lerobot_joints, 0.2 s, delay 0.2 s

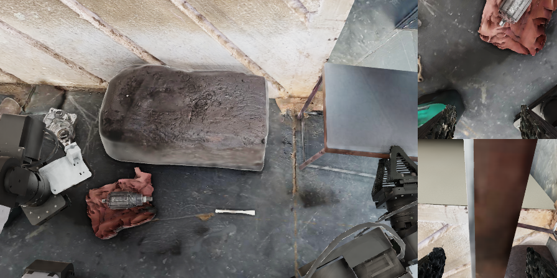R joints -60 89 22 71 -68 93, 287 -416 200, 99 13 1, 2 -3 -100, 64. L joints -2 58 65 -87 -1 48, 159 231 204, 19 3 -98, -75 -63 -17, 51. Camera -55 -81 963, 42 3 -91, 7 -100 0
{"right_j1.pos": -60.2, "right_j2.pos": 88.8, "right_j3.pos": 22.2, "right_j4.pos": 71.0, "right_j5.pos": -68.4, "right_j6.pos": 92.7, "right_grip.pos": 68, "left_j1.pos": -1.9, "left_j2.pos": 57.5, "left_j3.pos": 65.4, "left_j4.pos": -86.6, "left_j5.pos": -1.4, "left_j6.pos": 48.2, "left_grip.pos": 55}

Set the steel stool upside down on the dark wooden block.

{"right_j1.pos": -51.9, "right_j2.pos": 90.8, "right_j3.pos": 25.1, "right_j4.pos": 67.8, "right_j5.pos": -52.6, "right_j6.pos": 90.7, "right_grip.pos": 70, "left_j1.pos": -1.9, "left_j2.pos": 57.5, "left_j3.pos": 65.4, "left_j4.pos": -86.6, "left_j5.pos": -1.4, "left_j6.pos": 48.2, "left_grip.pos": 55}
